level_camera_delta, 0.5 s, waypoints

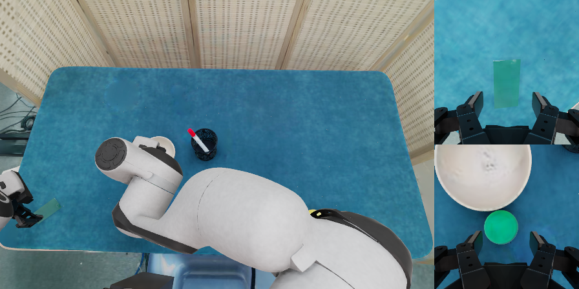R -210 800 184, 2 100 7, 96 0 -29, 60. L -582 807 92, 0 100 0, 65 0 -76, 62. Camera 876, -1 93 36, 100 1 0

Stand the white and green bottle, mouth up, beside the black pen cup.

R590485428522501492501 L500500500500500500501
